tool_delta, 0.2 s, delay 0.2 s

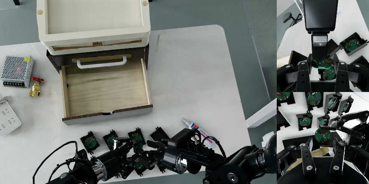R 18 915 116, -69 65 32, -70 -48 -53, 52. L 1 934 117, 71 53 46, 13 55 -83, 43. Camera 1048, 0 95 32, 100 0 0

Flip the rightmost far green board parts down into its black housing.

R502501523503502501501 L500500500500500500489
